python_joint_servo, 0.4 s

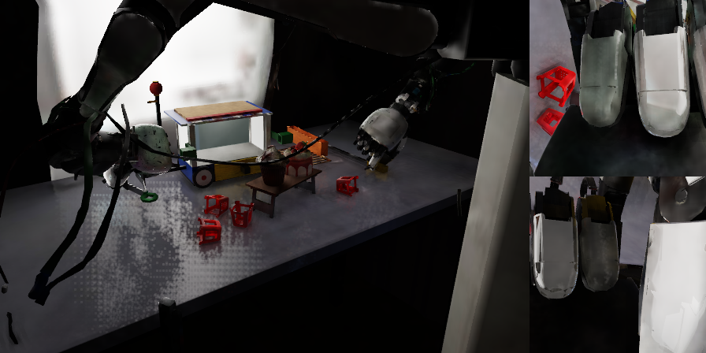R joints -60 -50 70 -73 53 -48, 351 -270 15, -12 -14 -98, -6 -99 15, 14, tips 41 90 66, 42 49 71, 27 74 5, 41 73 -7, 56 69 -19. L joints 61 -69 111 51 -78 75, 533 293 65, 34 -2 -94, -1 -100 1, 42, tips 34 -106 75, 36 -39 78, 19 -74 13, 33 -75 -3, 47 -74 -14. Camera -288 583 412, 73 -56 -38, -61 -79 0
right.servo_j([-1.055, -0.871, 1.217, -1.278, 0.925, -0.837])
right.gripper.move(0.014)
right.move_thumb(0.041, 0.090, 0.066)
right.move_index(0.042, 0.049, 0.071)
right.move_middle(0.027, 0.074, 0.005)
right.move_ring(0.041, 0.073, -0.007)
right.move_little(0.056, 0.069, -0.019)
left.servo_j([1.067, -1.198, 1.940, 0.897, -1.357, 1.310])
left.gripper.move(0.042)
left.move_thumb(0.034, -0.106, 0.075)
left.move_index(0.036, -0.039, 0.078)
left.move_middle(0.019, -0.074, 0.013)
left.move_ring(0.033, -0.075, -0.003)
left.move_little(0.047, -0.074, -0.014)

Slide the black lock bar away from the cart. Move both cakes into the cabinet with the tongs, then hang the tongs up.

right.servo_j([-1.182, -0.911, 1.446, -1.343, 1.259, -0.982])
right.gripper.move(0.000)
left.servo_j([1.181, -0.997, 1.547, 0.747, -1.362, 1.600])
left.gripper.move(0.038)
left.move_index(0.036, -0.038, 0.078)
